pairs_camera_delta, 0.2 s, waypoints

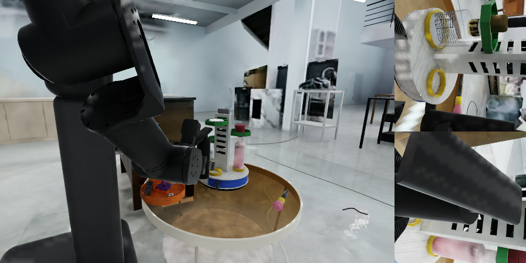R 22 121 728, 30 19 93, 94 8 -32, 48. L -48 129 842, 95 30 -13, -20 21 -96, 72. Camera 377, 1 -98 -21

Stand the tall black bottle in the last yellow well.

R: position x=+6 y=-2 z=+8 rotation rx=-0.1 ry=+0.1 rz=+0.0 grip=-15 | L: position x=-2 y=+2 z=+0 rotation rx=-0.1 ry=+0.6 rz=+0.4
